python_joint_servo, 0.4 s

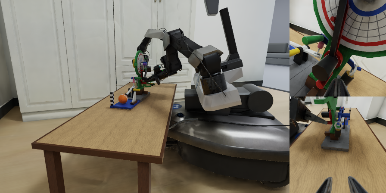R joints -9 132 -94 49 47 -111, 382 -274 398, -7 72 -69, 100 9 0, 26. L joints -68 152 -80 -57 69 -45, 315 -86 401, 92 4 -40, 24 -86 45, 0. Camera 76 1048 600, 21 -95 -25, -98 -21 0
right.servo_j([-0.163, 2.304, -1.644, 0.849, 0.815, -1.940])
right.gripper.move(0.026)
left.servo_j([-1.191, 2.657, -1.389, -0.995, 1.201, -0.790])
left.gripper.move(0.000)

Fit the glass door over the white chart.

right.servo_j([-0.234, 2.261, -1.715, 0.926, 0.636, -1.967])
left.servo_j([-1.191, 2.657, -1.390, -0.995, 1.200, -0.790])
